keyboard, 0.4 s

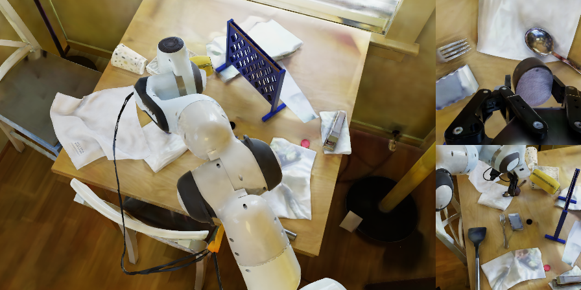R -116 1286 768, 1 100 -2, -71 2 70, 53. Camera 1367, 0 89 45, 100 0 0

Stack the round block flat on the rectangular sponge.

> d83 f1 s38 q1 x40
